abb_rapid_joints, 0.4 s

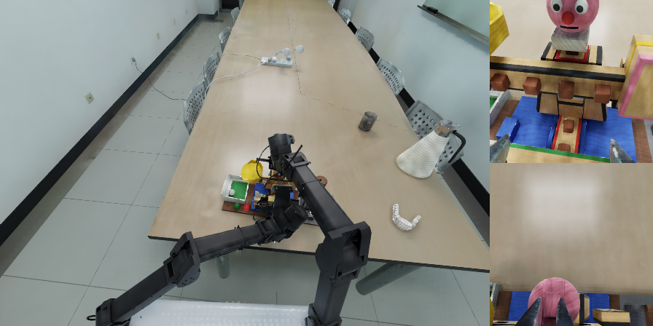R joints 18 107 101 -40 19 19, 501 -204 212, 71 -11 -70, -15 -99 0, 10. L joints -64 151 136 -18 -59 -28, 408 -197 122, 95 0 -31, -2 -100 -4, 67. Camera -64 -69 820, 67 0 -74, 2 -100 2
T_ROB_R: MoveAbsJ [17.7,106.6,101.1,-40.2,19.2,18.6], vmax, fine, tool0;
T_ROB_R: g_MoveTo 9.8;
T_ROB_L: MoveAbsJ [-64.4,151.1,136.0,-18.5,-59.2,-27.6], vmax, fine, tool0;
T_ROB_L: g_MoveTo 67.3;

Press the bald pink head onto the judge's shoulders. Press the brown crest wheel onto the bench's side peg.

T_ROB_R: MoveAbsJ [17.2,106.1,100.0,-40.0,18.7,18.3], vmax, fine, tool0;
T_ROB_R: g_MoveTo 0.0;
T_ROB_L: g_MoveTo 68.5;
